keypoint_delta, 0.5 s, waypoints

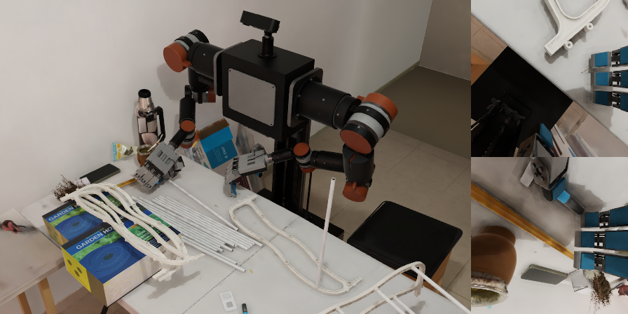R -364 1359 1800, -51 77 38, 76 20 62, 36, tips -99 -61 139, -106 -121 140, -70 -123 129, -44 -138 126. L 66 1334 1779, 25 97 7, -85 25 -46, 90, tips -104 50 143, -126 157 144, -98 174 142, -66 184 140. Camera 1380, 0 56 83, 100 0 0

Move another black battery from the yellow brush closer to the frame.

R500500500503501503497499497t500500500i500500500 L512501519496501499504498503t500500500i500500500m500500500r500501500
